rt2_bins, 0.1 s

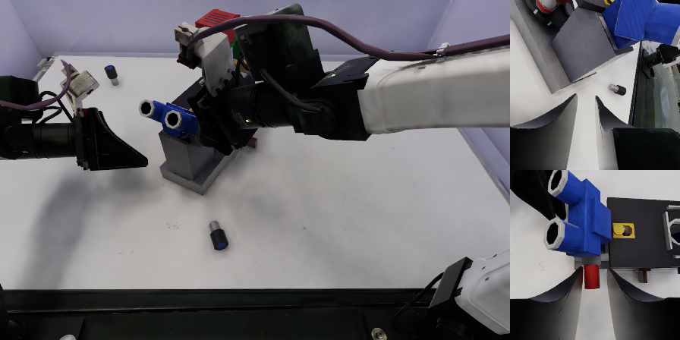R 279 29 151, 48 73 -49, 86 -50 9, 31. L 282 163 85, 25 -95 -19, -68 -31 66, 23. Camera -85 -25 483, 64 -4 -76, -3 -100 3

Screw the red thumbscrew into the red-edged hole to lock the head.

0 128 128 128 128 128 128 168 128 128 128 128 128 128 188
